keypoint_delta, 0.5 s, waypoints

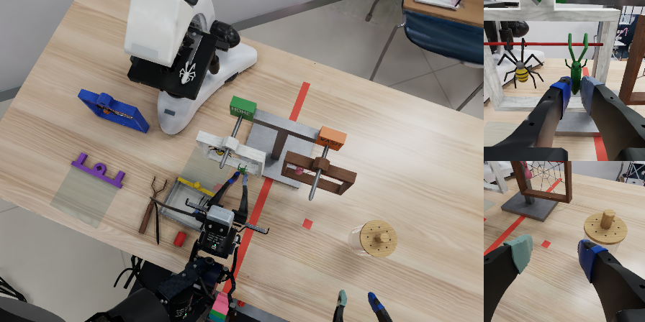R 196 649 -61, -3 25 97, 100 1 3, 42. L 0 681 157, 34 -10 93, 94 -3 -35, 9. Camera 820, 0 96 26, 100 0 0

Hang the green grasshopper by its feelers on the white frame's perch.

R500500500504500500495500500 L499501506496499501505498498
